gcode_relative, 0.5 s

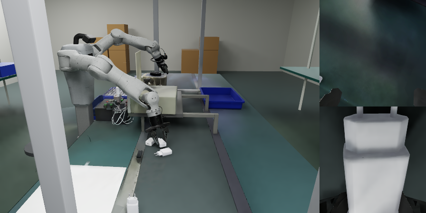R 581 -417 31, 27 -24 -93, 86 49 12, 40. L 561 491 268, 42 21 -88, 46 -89 1, 67. Camera 645 -1523 624, -7 94 -32, 100 7 -1

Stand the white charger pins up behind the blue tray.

T1 G91 G1 X-12.2 Y-4.6 Z137.8 A6.6 B-20.6 C-11.0 S0.0
T2 G91 G1 X4.3 Y-75.9 Z108.2 A0.5 B-7.5 C-7.1 S65.9
